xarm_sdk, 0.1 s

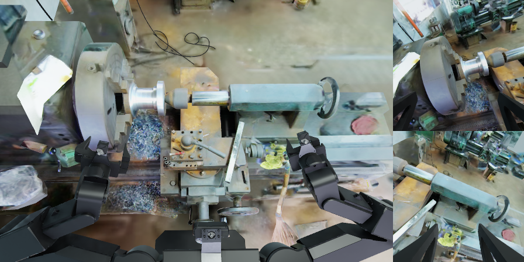R 355 -282 1426, 89 5 -46, 22 -92 32, 49. L 344 298 1449, 94 -2 -33, -12 -95 -29, 100. Camera 35 51 2188, 42 -2 -91, -3 -100 1
right.set_servo_cartesian([354.9, -282.4, 1425.7, 144.8, -56.1, 43.7])
right.set_gripper_position(418)
left.set_servo_cartesian([344.1, 298.5, 1448.8, -138.8, -63.7, -45.6])
left.set_gripper_position(847)

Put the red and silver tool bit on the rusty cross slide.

right.set_servo_cartesian([369.8, -246.3, 1400.8, 148.7, -48.6, 47.8])
right.set_gripper_position(129)
left.set_servo_cartesian([344.1, 298.4, 1448.8, -138.8, -63.6, -45.7])
left.set_gripper_position(844)
